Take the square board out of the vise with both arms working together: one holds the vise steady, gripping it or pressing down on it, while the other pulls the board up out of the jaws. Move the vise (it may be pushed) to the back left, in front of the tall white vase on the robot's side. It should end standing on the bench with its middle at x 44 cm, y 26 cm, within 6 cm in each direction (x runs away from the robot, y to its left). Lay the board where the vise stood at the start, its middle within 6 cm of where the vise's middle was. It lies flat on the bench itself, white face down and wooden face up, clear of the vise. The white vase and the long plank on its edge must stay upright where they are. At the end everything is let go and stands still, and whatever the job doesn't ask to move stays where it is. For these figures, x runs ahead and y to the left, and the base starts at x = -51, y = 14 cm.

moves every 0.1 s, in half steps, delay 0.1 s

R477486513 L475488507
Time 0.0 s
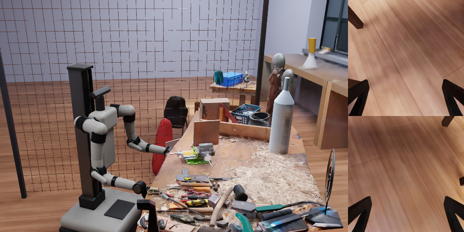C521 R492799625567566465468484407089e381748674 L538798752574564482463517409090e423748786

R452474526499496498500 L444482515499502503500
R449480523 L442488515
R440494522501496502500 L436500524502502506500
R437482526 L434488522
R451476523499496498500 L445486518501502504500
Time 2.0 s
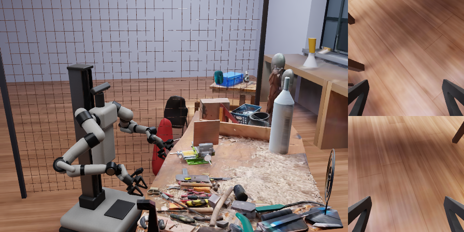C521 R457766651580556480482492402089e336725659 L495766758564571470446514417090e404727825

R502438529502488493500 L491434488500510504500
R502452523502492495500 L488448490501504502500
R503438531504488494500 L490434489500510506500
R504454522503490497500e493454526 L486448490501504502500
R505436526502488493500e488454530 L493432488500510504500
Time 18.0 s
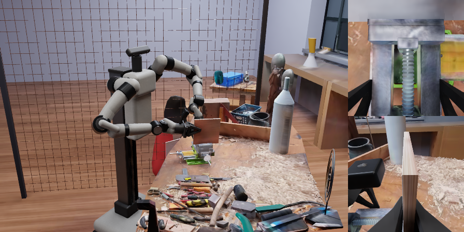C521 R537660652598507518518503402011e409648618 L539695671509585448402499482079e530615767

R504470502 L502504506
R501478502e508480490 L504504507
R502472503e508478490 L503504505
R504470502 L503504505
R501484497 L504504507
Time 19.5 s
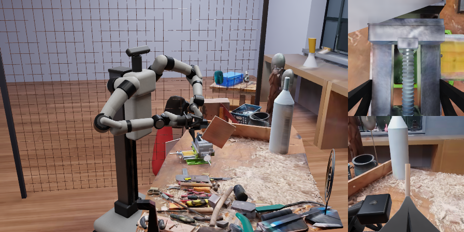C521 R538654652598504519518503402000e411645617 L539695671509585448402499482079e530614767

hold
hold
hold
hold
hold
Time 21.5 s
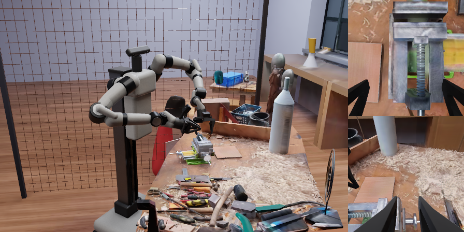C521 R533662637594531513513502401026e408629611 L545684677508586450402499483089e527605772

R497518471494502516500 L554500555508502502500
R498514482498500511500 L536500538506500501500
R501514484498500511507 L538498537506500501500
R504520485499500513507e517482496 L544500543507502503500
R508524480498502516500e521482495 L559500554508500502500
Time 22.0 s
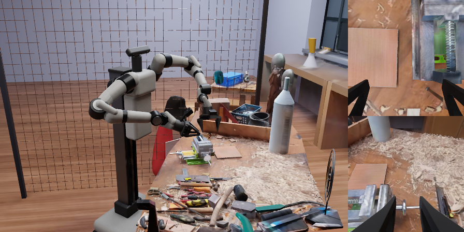C521 R533667631590543510511500401032e409624610 L555685686506589454401499485089e525601776

R507510488500500510500 L541498542507500500500
R508510487498500511505 L531514535506502501500
R508524483499500516505 L533530538507502503500
R506524481499500516500 L536530536507500503500
R508520483499500516505 L521542524505502504500
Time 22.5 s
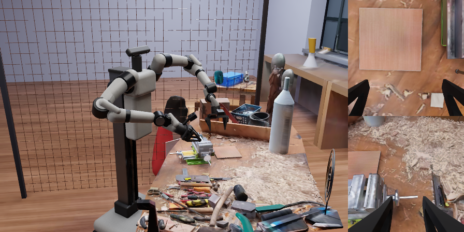C521 R534673627584553509510500400036e413623610 L567690698507592461401501484089e524601777

R509518484499500516500 L516550516
R510518483499500513500 L510554515502504503500
R506508491500500507500 L501534509
R504508492500500507500 L501524502
R503510491500500510500 L503524501499502503500
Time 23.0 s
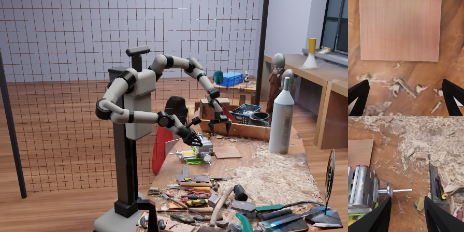C521 R535678624579561508509500400041e417625610 L572699701507593463401501485089e526605775

R505510489498500508500 L505528507
R505504494499500506500 L499524506501502504500
R504504495 L498516501
R502504496501500504500 L502510499
R501504494499500506500 L502510499501502502500
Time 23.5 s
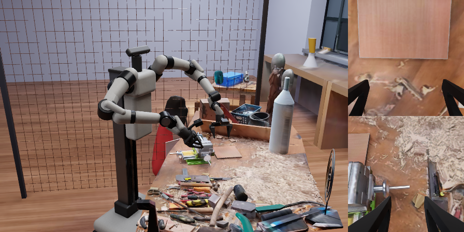C521 R536680623576565507509500400041e419625610 L573704704506593464401500485089e526608774

R504504495 L499512498
R504504495501500504500 L499512498
R501504494 L497510499
L496504498
L495498493
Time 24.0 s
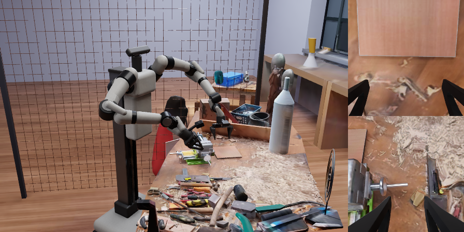C521 R536682622574567506509500400041e420626610 L575707705506594465401501485089e527609774

L495498493
L495498493
L495498496
L496498498
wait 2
L501504497
L502510496
L500514493
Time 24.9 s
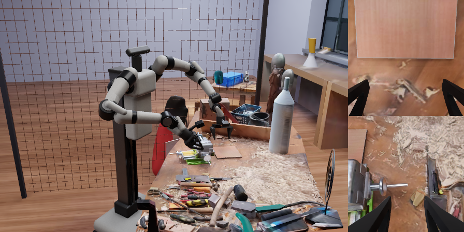C521 R536681621574567507509500400041e420625610 L574708704505593464401500486089e527610773

L500514493
L503512493
L504512492
L505512494
L502510496
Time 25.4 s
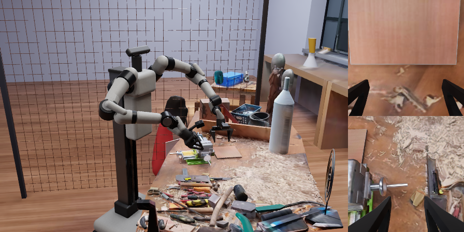C521 R536681621574567507509500400041e420625610 L574711702504593464401499486089e528613772

L503510498
L506510498
L506514498
L504514495
L502512496
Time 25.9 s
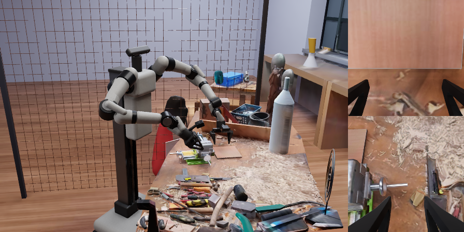C521 R536681621574567507509500400041e420625610 L574715701504593464401499486089e529615771

L503510498
L506510501
L506510501
L503510501
L504508499
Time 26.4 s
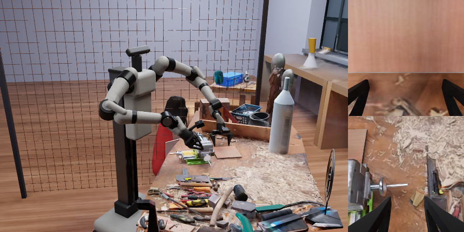C521 R536681621574567507509500400041e420625610 L574718701503593464401498486089e529617770

L506508501
L500500500
L500500500
hold
hold
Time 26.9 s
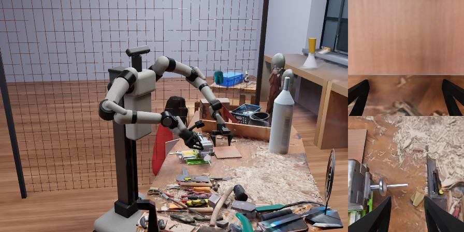C521 R536681621574567507509500400041e420625610 L575718701504593464401499486089e529618769

L501498494
L503496486500498500500
L508496473
L511496463498496501500
L514496447497494499500
L515496437497492499500
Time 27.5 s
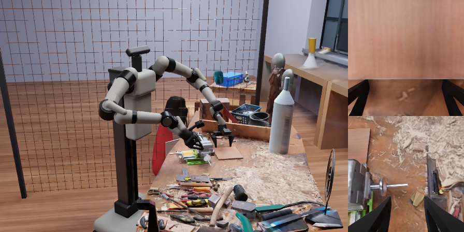C521 R536681621574567507509500400041e420625610 L577718694505593463401500485089e531621765

L515498427496490501500
L515498422496492501500
L508500448498494501500
L507500447498494501500
L515500441500492500500
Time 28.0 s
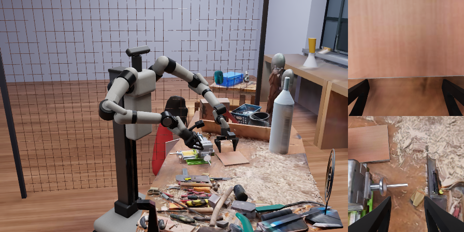C521 R536681621574567507509500400041e420625610 L580718679508592461402499479089e533627754

L513498448497494499500
L507496439497496499500
L516496445499494498500
L515496451499494498500
L505500458
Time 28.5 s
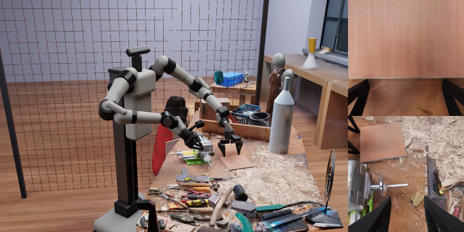C521 R536681621574567507509500400041e420625610 L584718665510591459404498474089e534631743

L509498467502496499500
L510498472502494499500e497514471
L504496473e496512476
L499500481
L500504493
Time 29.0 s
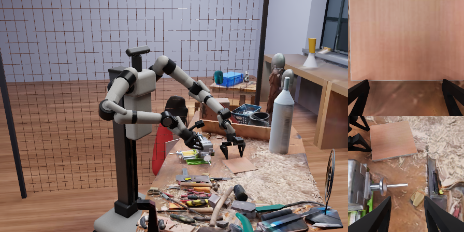C521 R536681621574567507509500400041e420625610 L586716658512590458404500471089e533633736

L500506493501498502500
L500506493
L499506491
L499508488
L495508493
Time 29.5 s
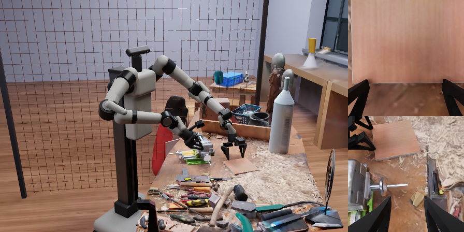C521 R536681622574567507509500400041e420625610 L588716655513590458405500470089e533633733

L493508500
L493508505
L493508505
L492508503
L492508503
L493508505
L493508505
L491486508
L487464513
L484434516497500499500
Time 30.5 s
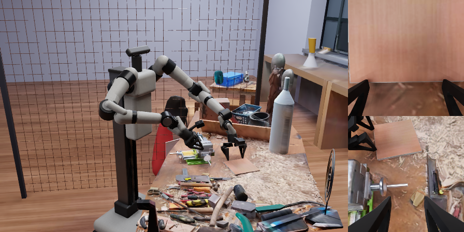C521 R536681621574567507509500400041e420625610 L584715655510591459404498471089e533632735

L492412517495500496500
L494398519494500495500
L491394516494502495500
L477404516494502495500
L467412515494502495500
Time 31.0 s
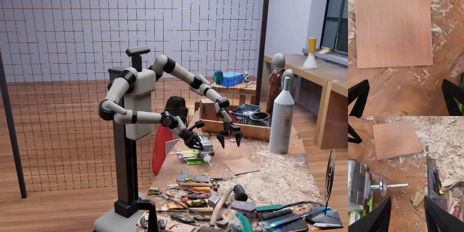C521 R536681621574567507509500400041e420625610 L579696656511588453404498473089e535626746

L450438512
L445458511496500498500e495500539
L444472507e494508533
L440488507497500499500
L434496509
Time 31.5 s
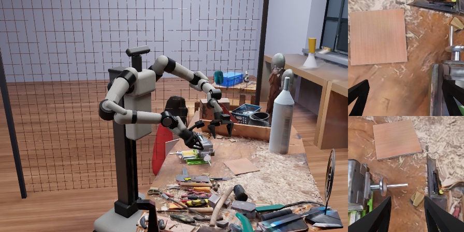C521 R536681621574567507509500400041e420625609 L566683657513585449403500475089e534623755

L444498507498502501500
L448500502
L455498502496498498500
L448500499
L471500500
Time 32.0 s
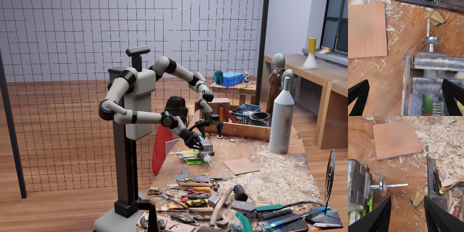C521 R536681621574567507509500400041e420625609 L550685657512584447403499476089e533624759

L482496502
L478494500
L474496501
L503478498497498492500
L514470493494496492500
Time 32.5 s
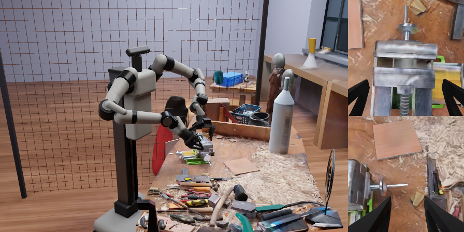C521 R536681621574567507509500400041e420625609 L542688658509585448403497477089e533617758

L496484498
L494492502
L495486493
L497484492
L501488494
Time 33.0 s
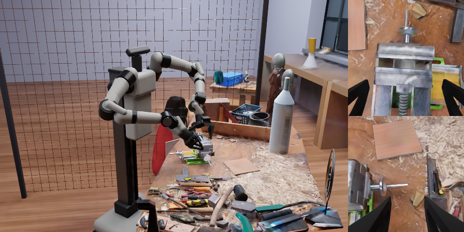C521 R536681621574567507509500400041e420625610 L540687658511584447403498476089e532607755

L504488495
L505490497
L505492497
L506492498
L503492498
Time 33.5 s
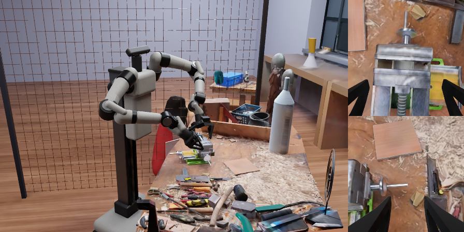C521 R536681621574567507509500400041e420625610 L540686657511584447403498476089e532605754

L503492498
L503494501
L503496501
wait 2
L501514502499502498500
R502498499 L501530502496506498500
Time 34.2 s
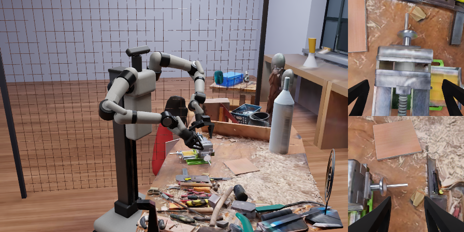C521 R536681621574567507509500400041e420625610 L541686657512583446403499476089e532606754

L503540505497506499500
R502498499 L498546508500504500500
R502498499 L499540503
R503498498 L497536499e503506486
R504500499 L503522505e500496490
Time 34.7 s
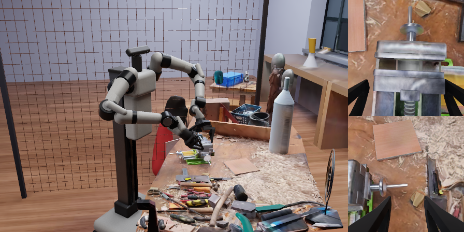C521 R536681621574567507509500400041e421626610 L542695658512582444403499477089e532609754

L512510511502498499500
L532490512498494494500
R502500499 L542492522500492493500
R504500499 L555494535501490494500
R510500500 L574492544502486492500
